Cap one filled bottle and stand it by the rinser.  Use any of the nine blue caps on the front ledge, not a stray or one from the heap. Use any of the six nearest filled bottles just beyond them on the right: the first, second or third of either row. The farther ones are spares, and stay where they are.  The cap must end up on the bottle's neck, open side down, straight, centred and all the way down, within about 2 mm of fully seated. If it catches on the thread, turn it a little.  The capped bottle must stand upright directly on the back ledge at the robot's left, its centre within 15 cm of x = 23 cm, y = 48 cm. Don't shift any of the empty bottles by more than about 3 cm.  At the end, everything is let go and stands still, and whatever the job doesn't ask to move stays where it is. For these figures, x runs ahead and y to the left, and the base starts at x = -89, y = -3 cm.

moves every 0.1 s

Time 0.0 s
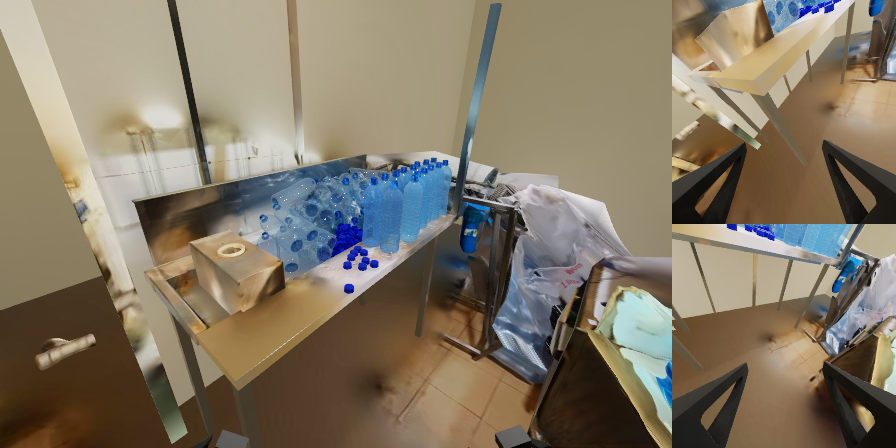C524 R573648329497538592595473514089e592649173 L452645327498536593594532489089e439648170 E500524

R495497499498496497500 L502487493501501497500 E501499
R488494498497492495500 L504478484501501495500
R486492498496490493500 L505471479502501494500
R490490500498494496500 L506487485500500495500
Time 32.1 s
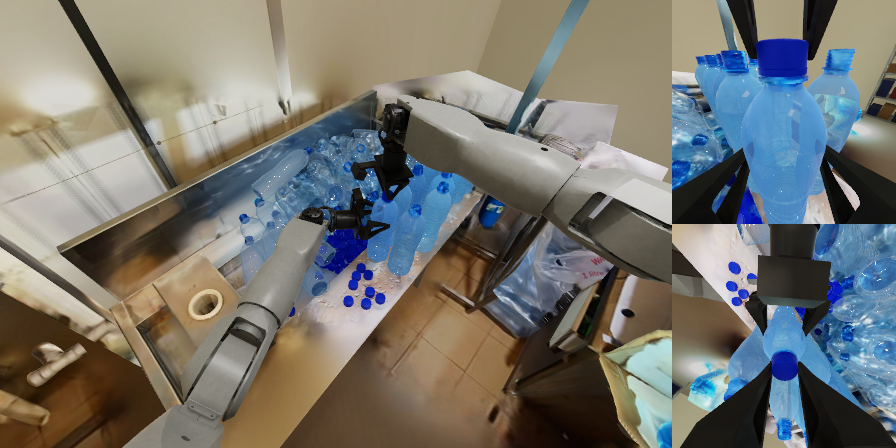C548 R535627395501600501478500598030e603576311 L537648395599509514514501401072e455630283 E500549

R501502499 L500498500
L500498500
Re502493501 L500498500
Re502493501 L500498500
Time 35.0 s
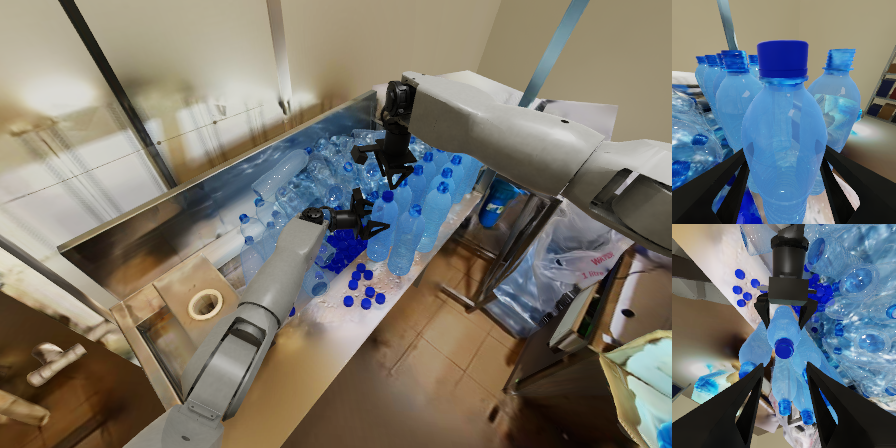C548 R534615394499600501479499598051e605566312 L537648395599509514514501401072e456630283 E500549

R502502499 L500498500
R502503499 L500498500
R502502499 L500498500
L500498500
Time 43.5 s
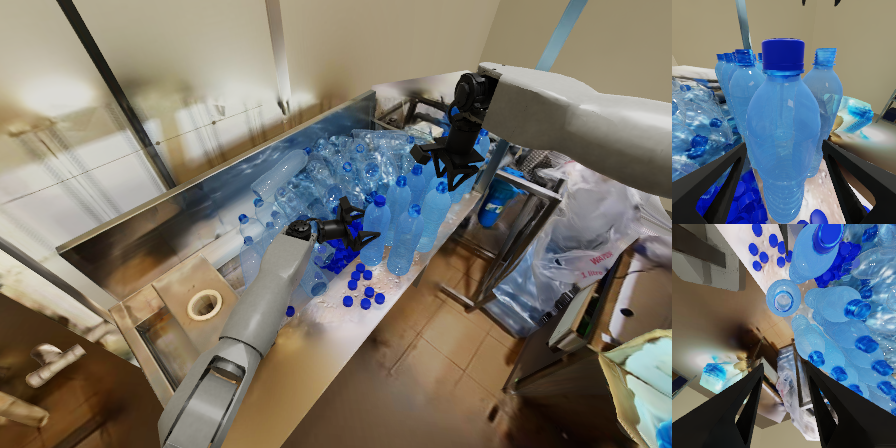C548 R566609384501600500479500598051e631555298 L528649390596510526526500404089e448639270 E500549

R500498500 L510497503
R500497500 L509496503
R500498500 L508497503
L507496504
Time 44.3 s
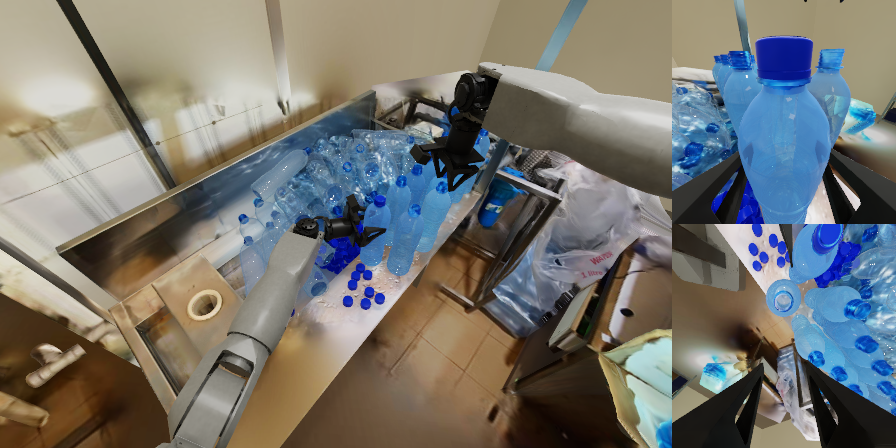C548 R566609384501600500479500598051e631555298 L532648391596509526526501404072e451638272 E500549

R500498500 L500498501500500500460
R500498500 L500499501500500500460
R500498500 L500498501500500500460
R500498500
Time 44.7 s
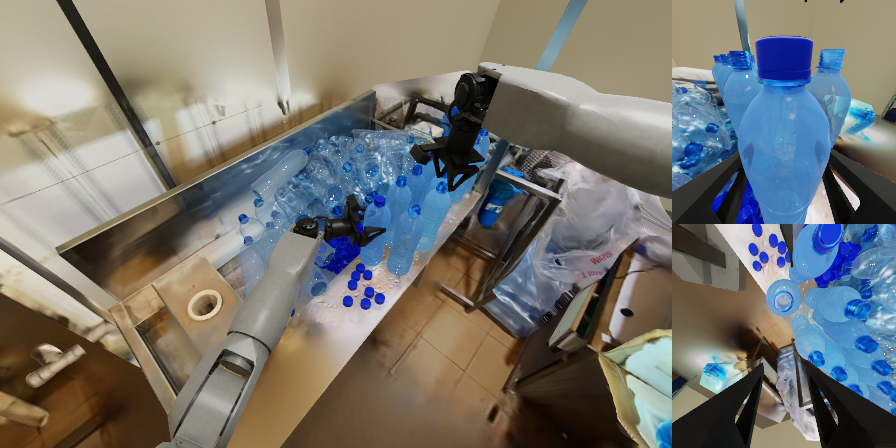C548 R566609384501600500479500598051e631555298 L532648391596509526526501403072e451638272 E500549

R500498500
R500498500
R500498500
R500498500
R500498500
R500498500
R500498500
R500498500
R500498500
R500498500
R500498500
R500498500
R500498500 L499483499
R500498500 L498467498
R500498500 L496458497
R500498500 L497445496502502497490
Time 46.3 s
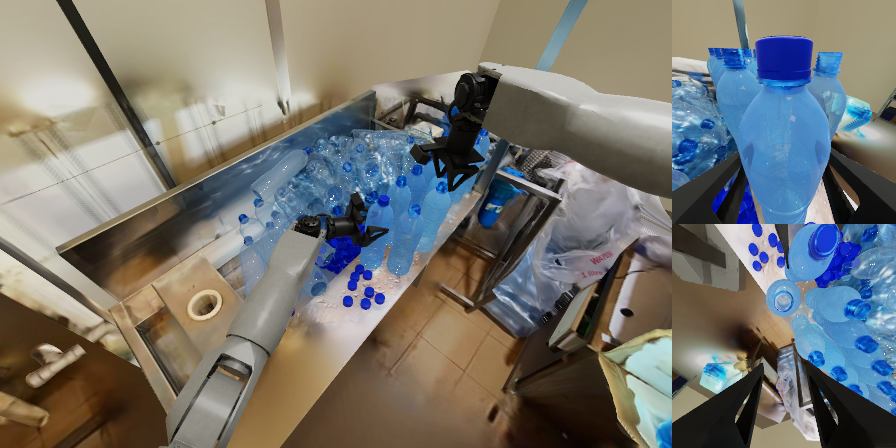C548 R566609384501600500479500598051e631555298 L533646389595515526526497404072e450638271 E500549

R500498500 L494435501504501495490
R500498500 L493429504505500495490
R500497500 L495428503505500495490
R500497500 L498428501505501495490
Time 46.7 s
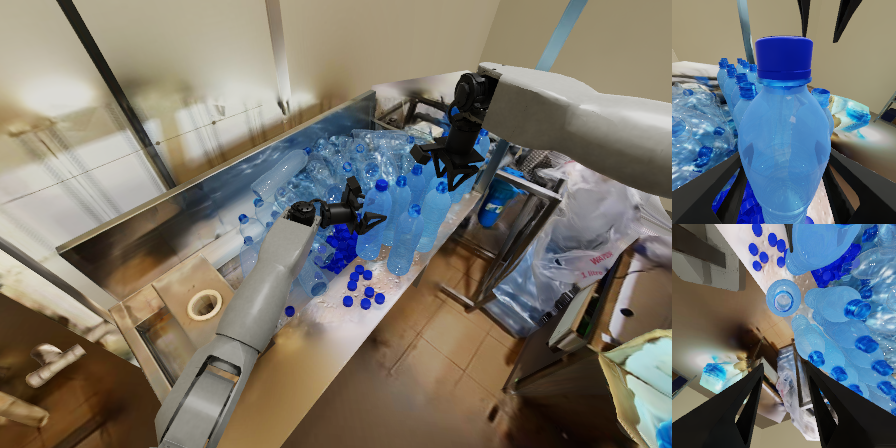C548 R566609384501600500479500598051e631555298 L530632389595516527528497404072e447638271 E500549

R500498500 L499443500505502494490
L498459502505502495490
R500498500 L497471502504501496490
R500498500 L497474501503501496490
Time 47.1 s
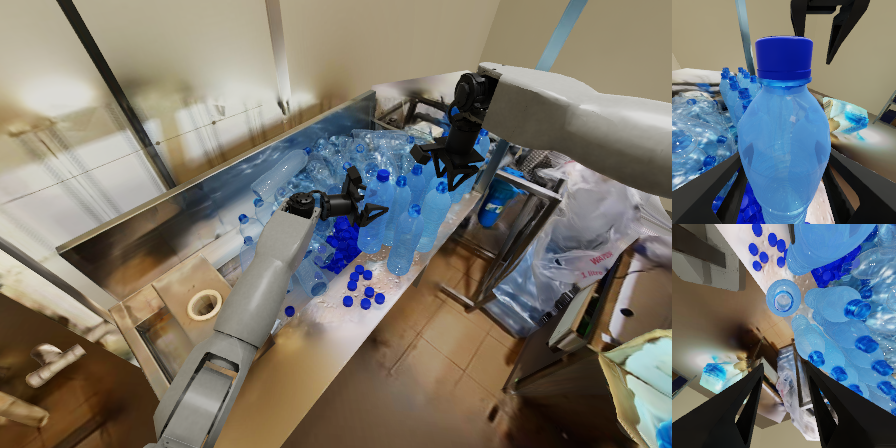C548 R566609384501600500479500598051e631555298 L530626389595515527527498404072e446637273 E500549

R500498500 L498474501503501496490
R500498500 L498473501503501496490
R500498500 L499476501503501497490
R500498500 L499482502503500498490
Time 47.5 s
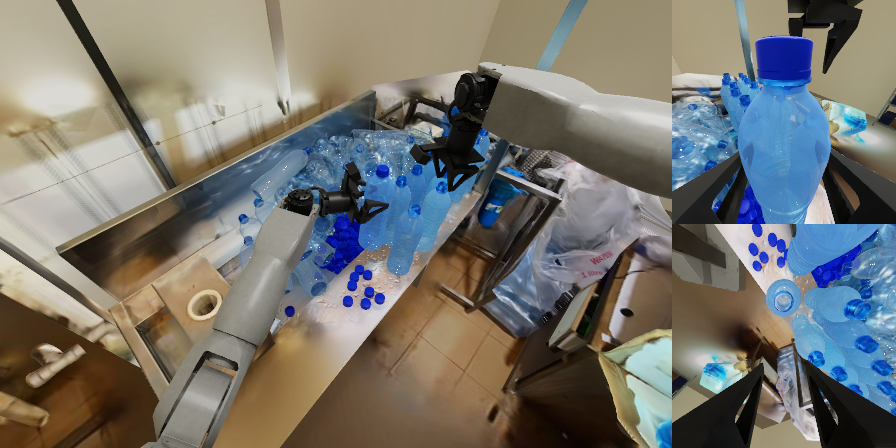C548 R566609384501600500479500598051e631555298 L530622389596512526526499404072e446636273 E500549

R500498500 L499490501
R500498500 L500496500
R500498500
R500498500
R500498500
R500498500 L488497492499492500490
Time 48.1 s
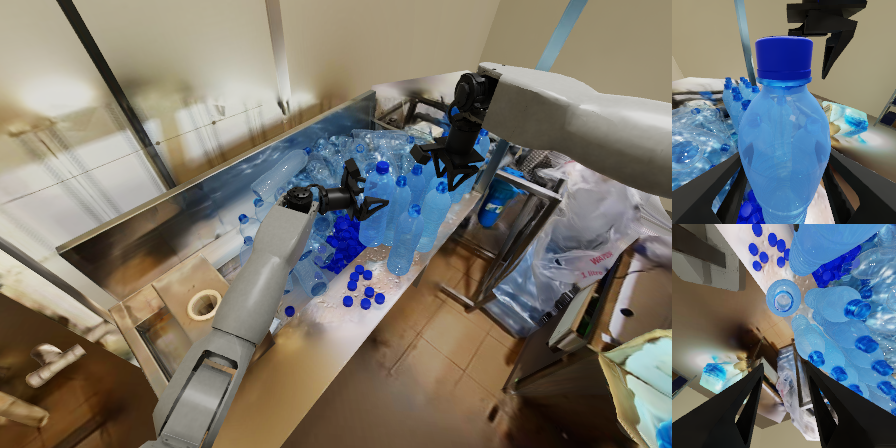C548 R566609384501600500479500598051e631555298 L530619390595511529529500404072e446637272 E500549

R500498500 L475494485499484500490
R500498500 L467495477500482499490
R500498500 L468500475500482500490
R500498500 L469503477499481501490
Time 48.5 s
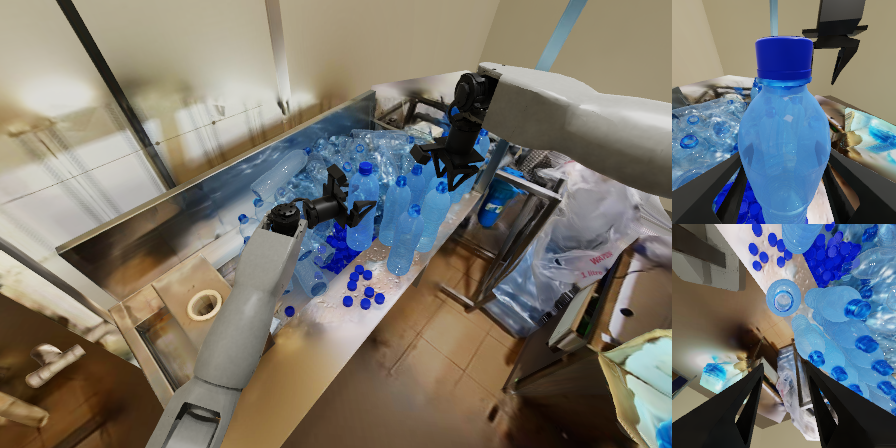C548 R566609384501600500479500598051e631555298 L517616384584510553553499415072e443645256 E500549

R500498500 L469499478500481501490
R500498500 L474494476501482500490
R500497500 L475492476501482500490
R500498500 L475493476501482500490
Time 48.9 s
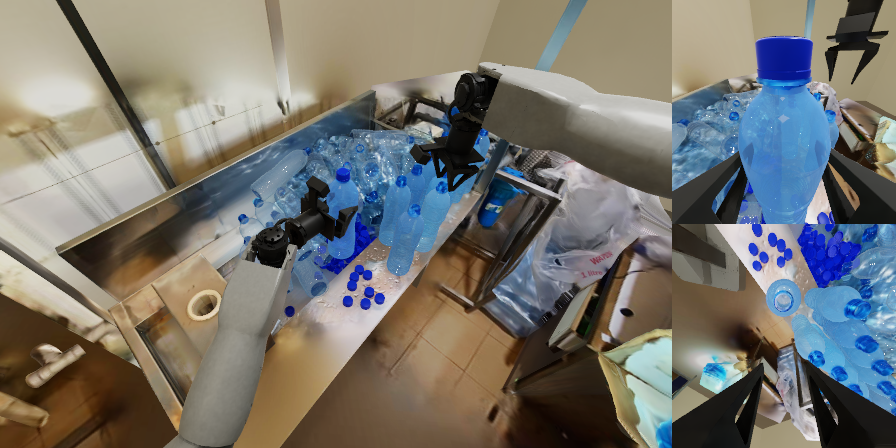C548 R566609384501600500479500598051e631555298 L504614376566510574574500433072e444651239 E500549

R500498500 L474494476501482501490
R500498500 L473494477501481501490
R500498500 L473493478501481500490
R500498500 L472492481501481500490
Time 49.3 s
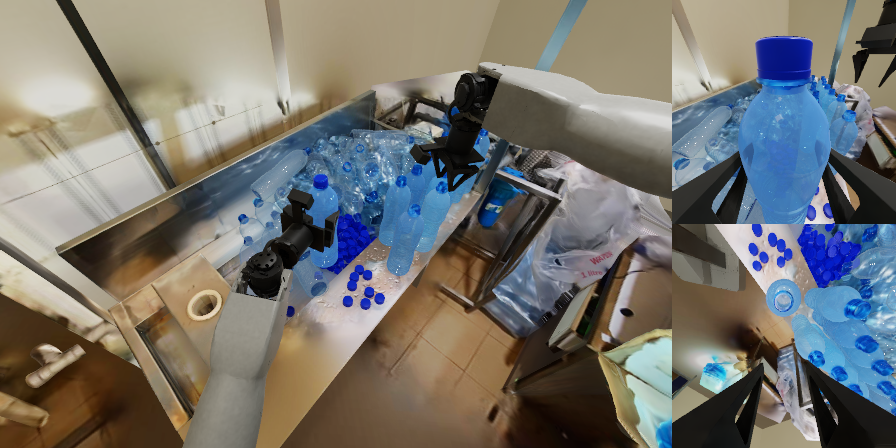C548 R566609384501600500479500598051e631555298 L491613369543511589590500456072e450654224 E500549

R500498500 L470492483501481500490
R500497500 L483494490501489501490
R500498500 L481495496501491501490
L474495499501489502490
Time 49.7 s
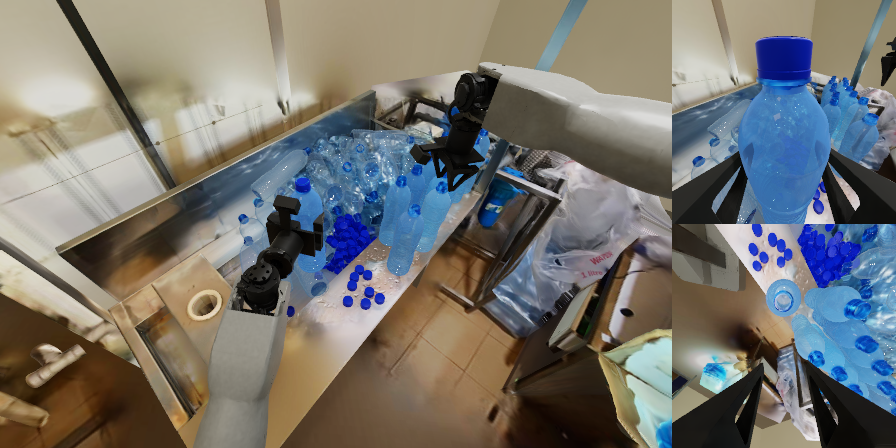C548 R566609384501600500479500598051e631555298 L481612366528512595596499472072e455655218 E500549

R500498500 L474493499502489502490
R500498500 L473494503502491502490
R500497500 L473496507502492501490
R500498500 L470496509502491501490
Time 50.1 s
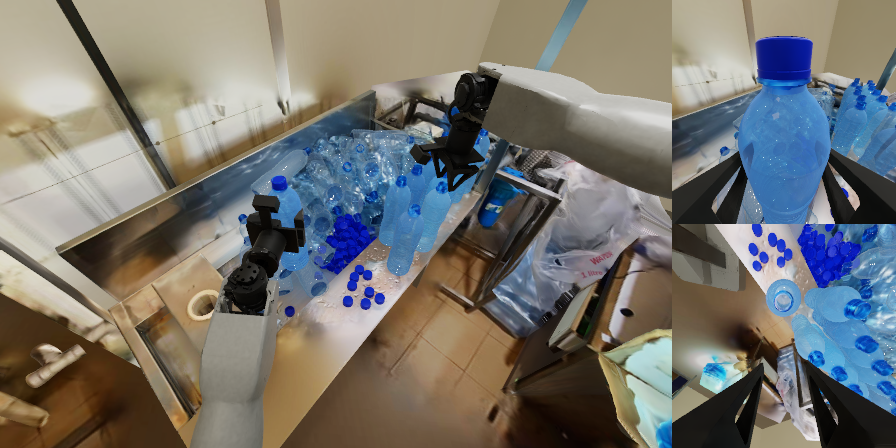C548 R566609384501600500479500598051e631555298 L468612368514512598599498486072e457655218 E500549

L467495512502490502490e496498509
L468493513502491503490e494497512
R500498500 L469492514503492503490
R500498500 L480492510503494503490
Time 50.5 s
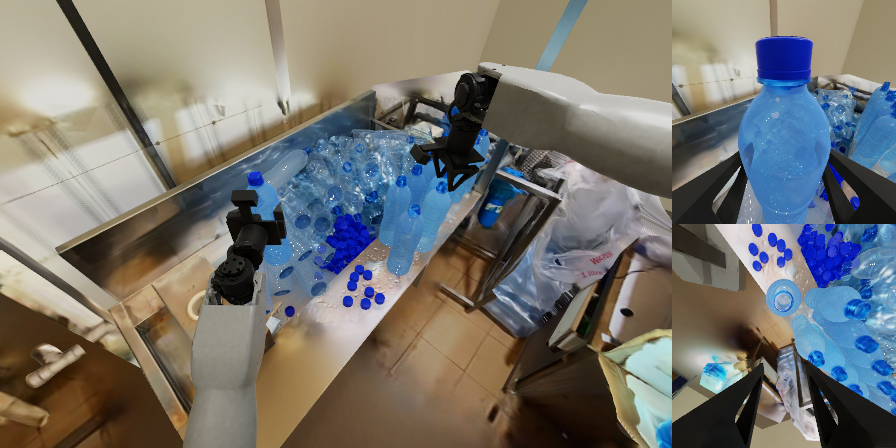C548 R566609384501600500479500598051e631555298 L455612373502512599600498498072e457655221 E500549

R500497500 L478493510502493503490
R500498500 L473494512502492502490
L468493514502491502490e493496515
R500498500 L476492510502493503490e491497511
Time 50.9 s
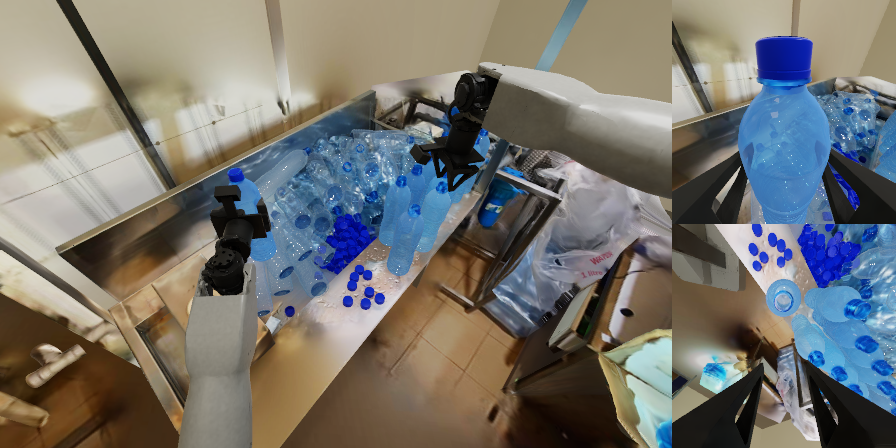C548 R566609384501600500479500598051e631555298 L444613377491512599600497510072e457654226 E500549

R500498500 L479491510502495504490
L474492512502493503490
R500498500 L466492514502491503490
R500498500 L474490509502493504490
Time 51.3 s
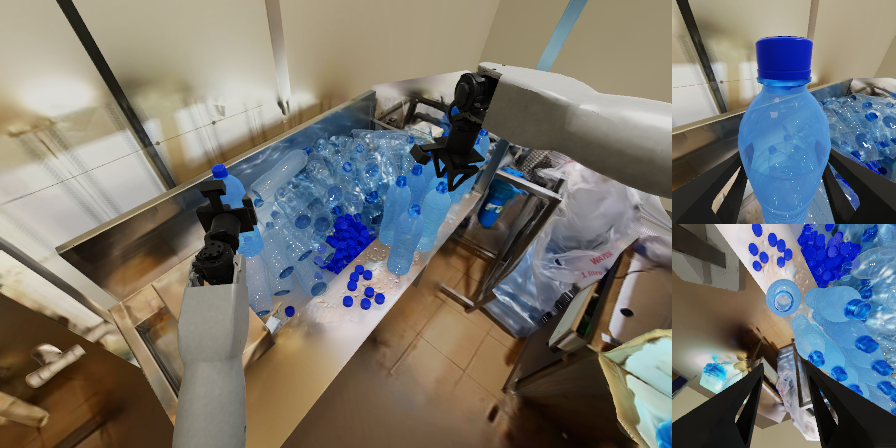C548 R566609384501600500479500598051e631555298 L433614381482513598598498518072e456653231 E500549

R500498500 L476490510503493504490
R501498500 L475491512502493503490
R500497500 L470493515501491503490
R500498500 L476491510502493503490
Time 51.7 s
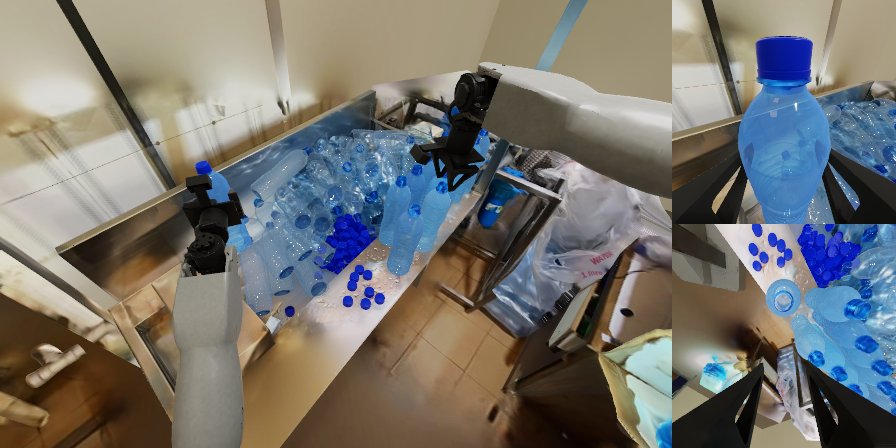C548 R566609384501600500479500598051e631555298 L422614385473513595596497528072e455652236 E500549

R500498500 L475489510502493504490e491495513
R500498500 L474490512502493504490e490494516
R500498500 L467492515501491504490
R500498500 L476488510502493504490
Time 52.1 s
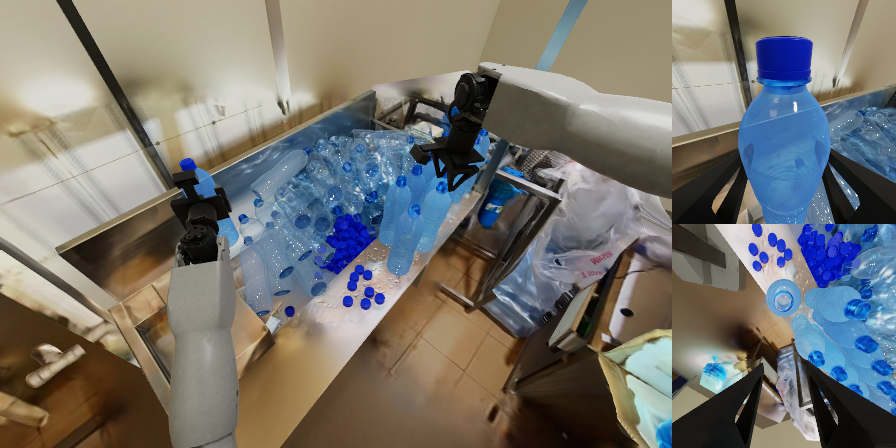C548 R566609384501600500479500598051e631555298 L412615390464514592593497537072e454651242 E500549

R500498500 L474487510502493505490
R500498500 L472488512502492505490
R500498500 L466491515501491504490
R500498500 L476488509502493505490
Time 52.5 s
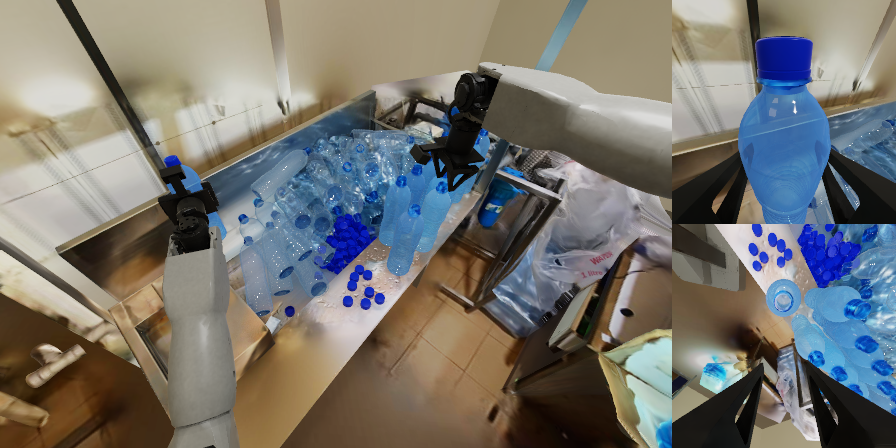C548 R566609384501600500479500598051e631555298 L401616394455514588589497546072e453649248 E500549

R500498500 L479494508502494505490
R500498500 L478504509502494505490
R500498500 L485520509500497504490
R500498500 L493526504500499505490
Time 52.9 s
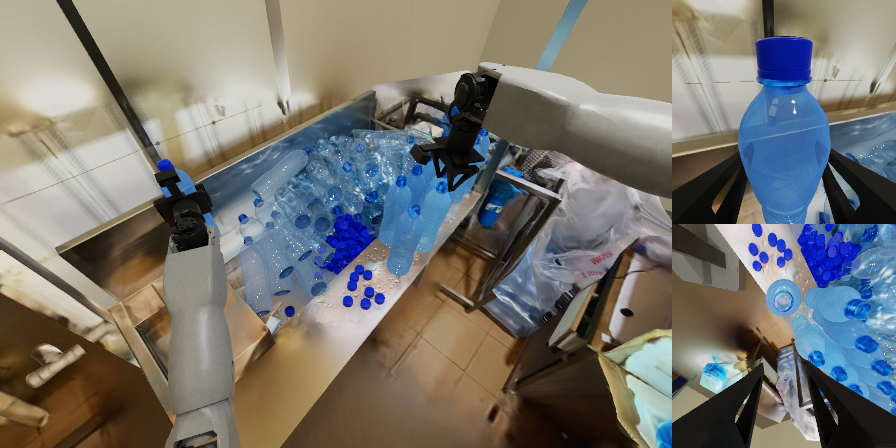C548 R566609384501600500479500598051e631555298 L394622397450512585586496551072e453648251 E500549

R500498500 L497516500500499505490
R500498500 L499519499500500505490
R500498500 L499523500501500505490
R500498500 L500517500501500505490
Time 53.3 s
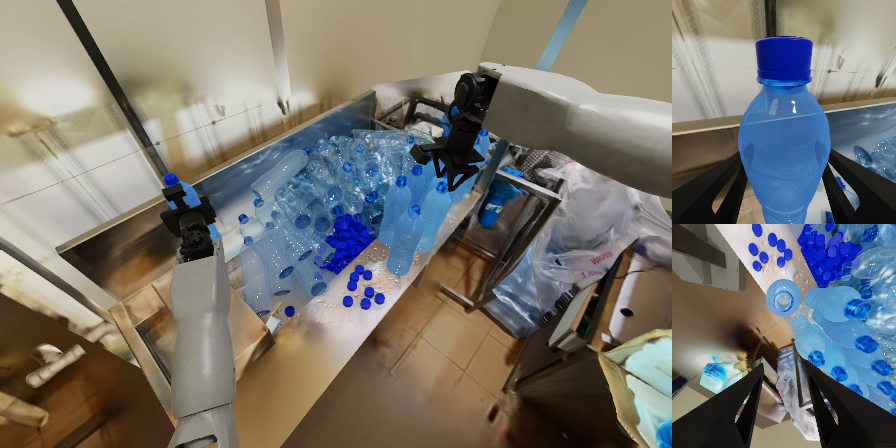C548 R566609384501600500479500598051e631555298 L393633397449512585586497552072e453649249 E500549

R500497500 L500520500499500505490
R500497500 L500518500500500505490
R500498500 L501516501501500505490
L502507501500500505490
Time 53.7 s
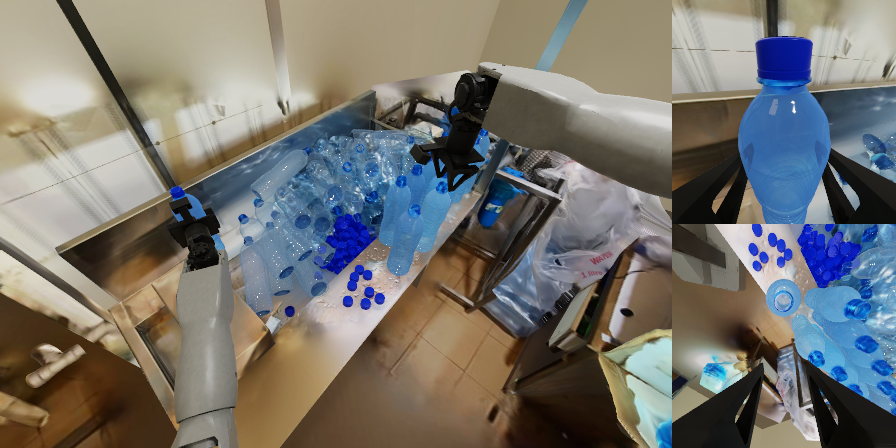C548 R566609384501600500479500598051e631555298 L393643397449512585585497552072e453649247 E500549

L502504501500501505490
R500498500 L501502501501501505490
R500498500 L501502501501500505490
R500498500 L501503500500500505490
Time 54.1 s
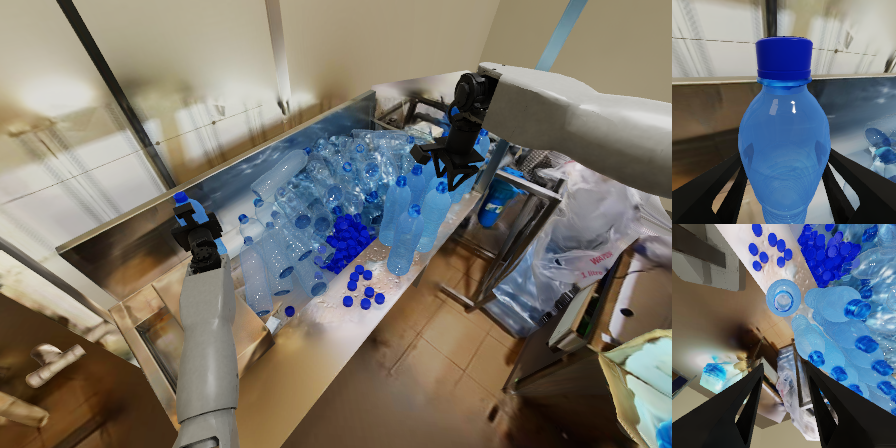C548 R566609384501600500479500598051e631555298 L393647397449512585585497552072e453650247 E500549

R500498500 L502501500500501505490e494499497
R500498500 L502500501500501505490
R500498500 L500502500500500505490
R500498500 L500505500500500504490
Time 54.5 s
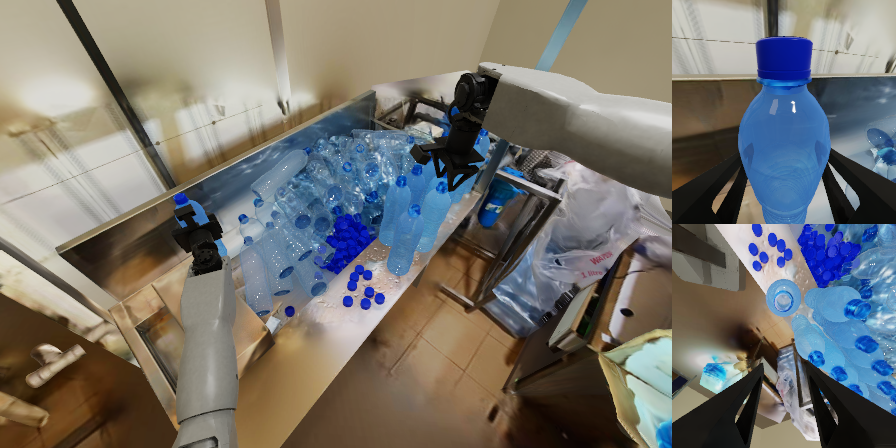C548 R566609384501600500479500598051e631555298 L392648397448510585585496552072e452650247 E500549

R500498500 L501506500499501504490
R500498500 L502506500498501504490
R500497500 L502505500497501504490
R500498500 L501505499497501504490
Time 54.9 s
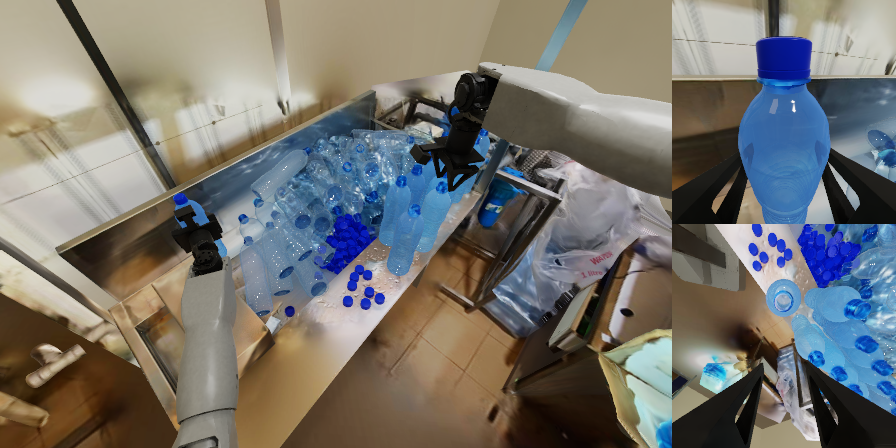C548 R566609384501600500479500598051e631555298 L392648397448509585585496552072e452650247 E500549

L501506499497501504490
L501506499497501503490
R500497500 L500505498498500502490
R500498500 L500504498
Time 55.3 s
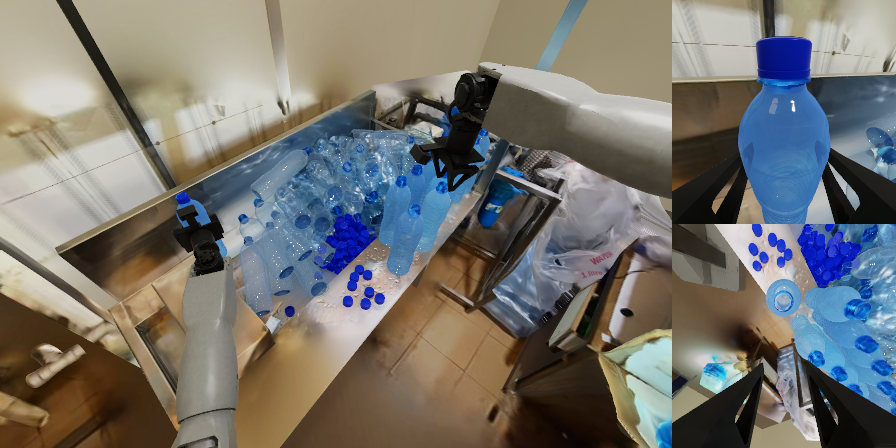C548 R566609384501600500479500598051e631555298 L393648398449508586586499551072e452650247 E500549

R500498500 L500504498
R500498500 L500503498
R500497500 L500502499
hold
R500498500
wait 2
R500498500
R500498500 L499498500
R500498500
R500498500
R500498500 L499498500
R500498500 L499498500499500500519
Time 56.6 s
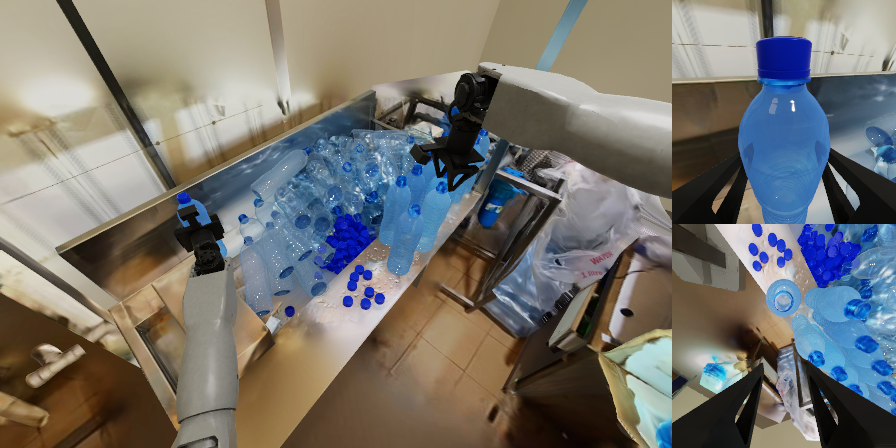C548 R566609384501600500479500598051e631555298 L393648398449508586586499551072e452650247 E500549

R500498500 L499498500500500500519
R500498500 L500498499500500500517
R500498500 L501499500
R500498500 L503499501
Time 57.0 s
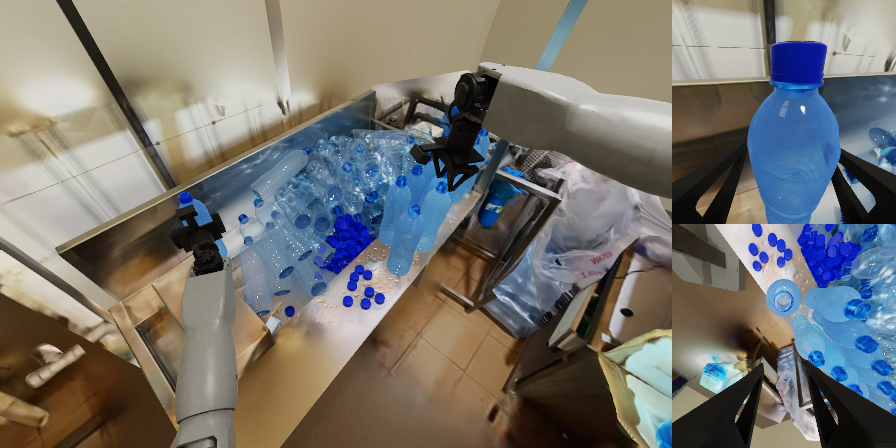C548 R566609384501600500479500598051e631555298 L392648397448508585586500552089e452650246 E500549

R500497500 L503499501
R500498500 L502499501
L509494488
R500498500 L516489476
R500498500 L515490474
R500498500 L517495473
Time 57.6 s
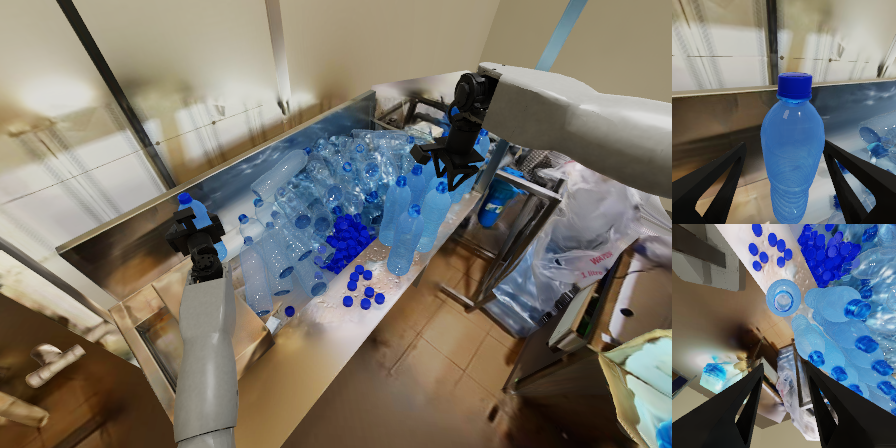C548 R566609384501600500479500598051e631555298 L396643390448507585586500552089e454652239 E500549

R500498500 L517492474
R500498500 L516493475
R500498500 L511496485e498501482
R500498500 L509497488e495500485
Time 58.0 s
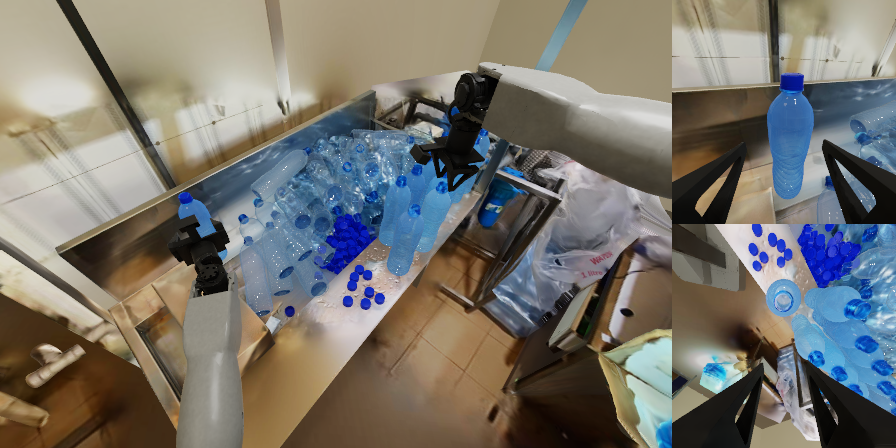C548 R566609384501600500479500598051e631555298 L402642382448508585585499552089e456653231 E500549

R500498500 L509495489
R500498500 L505493487
R500498500 L504495489
R500498500 L505497491
